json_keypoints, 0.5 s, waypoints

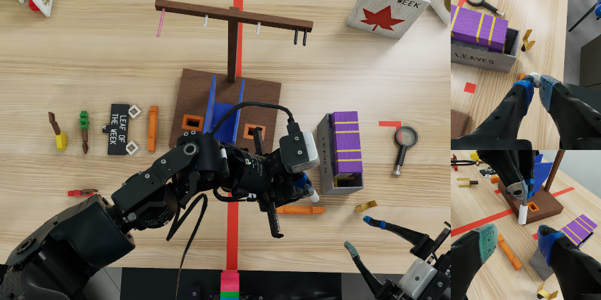R 155 -180 191, 64 73 -26, 77 -61 19, 36. L 219 -114 164, -7 -79 -60, -94 -14 30, 6. Camera 132 7 822, 22 0 -98, 1 -100 0
{"right": {"points": [78.1, -266.8, 221.9, 133.3, -162.8, 185.6, 176.1, -196.6, 196.4]}, "left": {"points": [227.9, -18.8, 236.4, 207.3, -115.9, 167.7, 231.4, -112.3, 160.2]}}

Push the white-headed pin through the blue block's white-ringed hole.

{"right": {"points": [79.4, -267.0, 223.1, 134.5, -163.2, 186.2, 177.3, -196.9, 197.1]}, "left": {"points": [204.4, -9.3, 244.1, 184.6, -122.8, 209.0, 201.6, -120.8, 198.8]}}
